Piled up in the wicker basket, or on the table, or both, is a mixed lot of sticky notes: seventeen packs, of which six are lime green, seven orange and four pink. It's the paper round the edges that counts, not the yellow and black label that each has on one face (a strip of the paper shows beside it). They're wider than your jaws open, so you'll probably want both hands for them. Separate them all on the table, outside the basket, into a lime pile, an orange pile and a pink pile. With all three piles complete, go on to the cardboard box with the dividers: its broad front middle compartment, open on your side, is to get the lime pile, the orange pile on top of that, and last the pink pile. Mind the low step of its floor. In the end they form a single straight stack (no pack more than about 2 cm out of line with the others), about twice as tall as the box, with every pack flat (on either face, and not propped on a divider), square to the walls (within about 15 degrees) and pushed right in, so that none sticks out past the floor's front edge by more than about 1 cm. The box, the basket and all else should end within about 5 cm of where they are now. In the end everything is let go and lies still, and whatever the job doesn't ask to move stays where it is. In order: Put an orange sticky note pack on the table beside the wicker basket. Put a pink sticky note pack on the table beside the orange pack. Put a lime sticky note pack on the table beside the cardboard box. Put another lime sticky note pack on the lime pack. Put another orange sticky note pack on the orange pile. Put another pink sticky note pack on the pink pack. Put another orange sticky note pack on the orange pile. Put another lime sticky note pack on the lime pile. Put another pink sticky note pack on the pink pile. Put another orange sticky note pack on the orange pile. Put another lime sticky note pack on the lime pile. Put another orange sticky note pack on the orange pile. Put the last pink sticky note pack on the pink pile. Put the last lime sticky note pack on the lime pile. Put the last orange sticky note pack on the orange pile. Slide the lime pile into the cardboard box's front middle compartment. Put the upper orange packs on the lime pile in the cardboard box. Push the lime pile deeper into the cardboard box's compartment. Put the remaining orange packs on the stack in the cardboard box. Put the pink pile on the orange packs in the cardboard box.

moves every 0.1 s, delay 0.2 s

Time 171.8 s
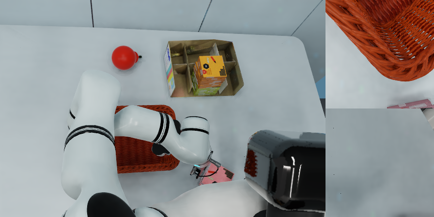C565 R587720283483598510447500415000e653627272 L562720298533594504551479583000e486622299

hold
R498508501 L502508499
R496516503 L504516497
R495523502 L504524496
R495528502e490514486 L504528496
R496523501e491513483 L503522497
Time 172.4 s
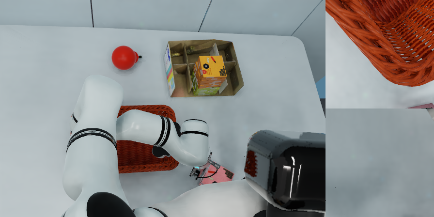C565 R587725283484598510447500415000e651628271 L563724298532594505550479584000e487625297

R496516498 L503515497e503514488
R494507500 L505507496e502511489
R492501504 L506502494
R491498506 L509498494
R491498506e492507495 L508498495
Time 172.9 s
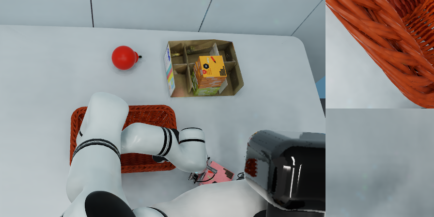C565 R585733284484598510447500415000e648633267 L564733297532594504551479584000e490630293

R489498507e492508493 L509497494
R487497505 L511496493
R487495505 L511495493
R487493505501500503500 L511493493
R487488505502500503500 L511488493498501497500
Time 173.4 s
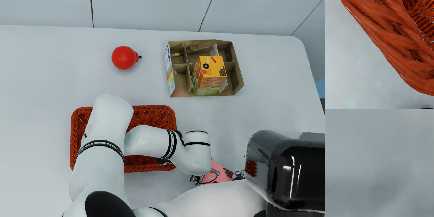C565 R585734285487599509447501415000e646635267 L565733297530595506550479584000e492631292

R487484505502500503500 L511484494498501497500
R488488506502499504500 L511487494499501497500
R488493506502499504500 L511492494499501497500
R488495507502500503500 L511495494499501497500
R488495506501500503500 L510495494499500497500
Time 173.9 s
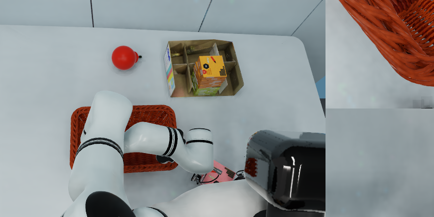C565 R585730284487599509447501415000e646635267 L565730296530595505551480584000e491630293

R488495506501500504500 L510495494499500497500
R488495506502499504500 L511496493499501497500
R488496506502499503500 L511496493498501497500
R488496506502500503500 L511496493498501497500
R488496506502500503500 L511495493499500497500
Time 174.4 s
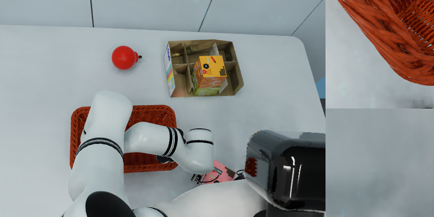C565 R585730284487599508447500415000e646634267 L565730297530595506551479584000e491630293

R488489506502499503500 L511489494499500497500
R488483505501499504500 L511483493499501497500
R488477509502499504500 L511477497499501497500
R489474512502499503500 L511473499499500496500
R488472516502498503500 L510472502499499496500
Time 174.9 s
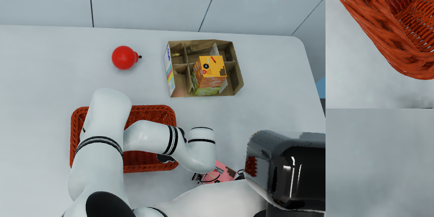C565 R585727284487599508447500415000e646634268 L565726297529596506550480584000e491628294

R488472519503497503500 L509472504499499496500
R487471525503495503500 L508471510500497496500
R487470529503494503500 L508470514500496496500
R487470539504492503500 L508470522501495496500e495482512
R487471544504491503500 L507471527501494495500e495482511
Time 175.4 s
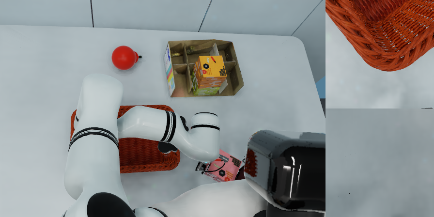C565 R585715291488599508451501413000e647630277 L564714303530595508545478586000e488623299

R487474549505491503500 L507474532502494495500
R487478550504491502500e496470539 L507477532502493495500
R486481552504491503500e494469536 L507481534502492495500
R485482555505490503500 L506484536502492495500
R486484554505491503500 L507486536502492495500
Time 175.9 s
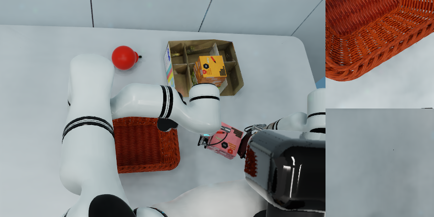C565 R584704311488599508465504407000e646619294 L562703320531594516532473591000e485616303

R485485553504491503500 L507486536502492496500
R485486552504491503500 L508487536503493496500
R484486551504491503500 L508487537503493495500
R484487550504491504500 L508488537503492495500
R483488550503491504500 L507488538503492496500e512500501
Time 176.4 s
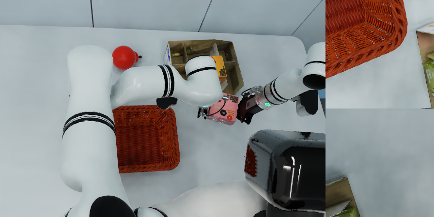C565 R584699336487599511482508402000e641610305 L560698341530592526516468593000e486612305

R483490548503492503500 L508490537503492497500
R482490547503492503500 L507492537503492497500
R482493543502492504500 L508494534503494497500
R482495541502493504500 L509496532503494497500
R483500533502494503500 L510501526502495497500
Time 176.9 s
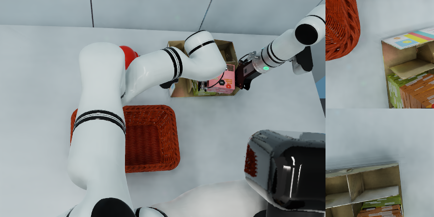C565 R582696362485598513499513401000e630606313 L559695363527589536500462593000e492611306

R483503527501495503500 L510503522502496497500
R483507516500496503500 L510506512501497497500
R483509508500498503500 L510508506
R490506502500499503500 L505506501
R496501501500500503500 L501501499
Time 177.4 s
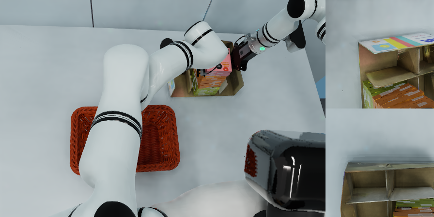C565 R582699376483598514509516402000e615605317 L558698375524588541491460591000e500611305

R500499501 L496500498
R504498502 L493500499
R503499501 L494500500
R502500501 L496501500
hold
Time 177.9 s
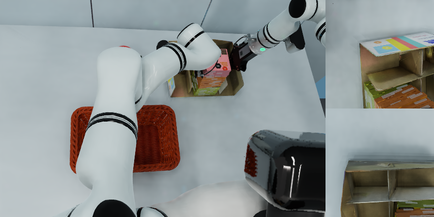C565 R582700377480597514509516402000e613605317 L557699375527587541490460591000e498612305

hold
R497499500
R497499500
R498499500
hold
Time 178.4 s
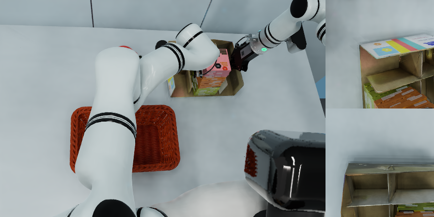C565 R583700377480597514509516402000e614605317 L557699375527587541490460591000e497612305

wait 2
R507496495500500500514 L493496494501500500514
R515493491500500500506 L486493488501500500506
R530493483500500499520 L476493481500499501521
R536492477500500499517 L473492475500499501517
R537493474500500499538 L474492472500500501537
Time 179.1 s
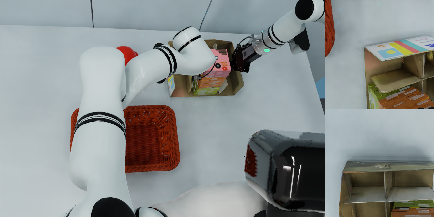C565 R584697374479597514509516402009e621605316 L554697370528587542490459591009e490613305

R537493475500501498528 L473493472500500501528
R529495479500500499528 L479495478500500501529
R522496485500500499515 L483497484500499501516
R513499492500501499508 L492498493500499500508
R506500497 L497500498
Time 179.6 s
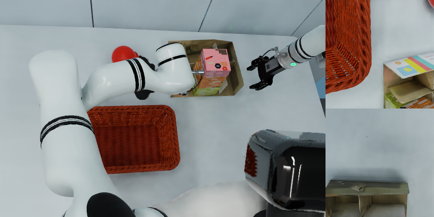C565 R598694363479597514510516402056e641604307 L543693357527587542490459591057e474613301

R502500500
hold
hold
hold
hold
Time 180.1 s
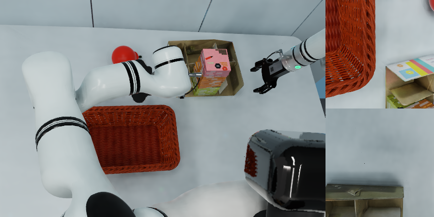C565 R600693361480597514509516402061e644604306 L542693356526587542490459591061e472613301

hold
hold
hold
hold
hold
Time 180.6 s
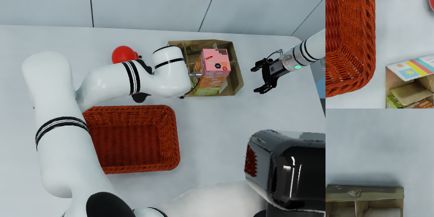C565 R600693361480597514509516402061e644604306 L542693356526587542490459591061e472613301

hold
hold
hold
hold
hold
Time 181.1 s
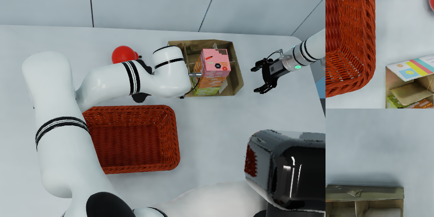C565 R600693361480597514509516402061e644604306 L542693356526587542490459591061e472613301

done
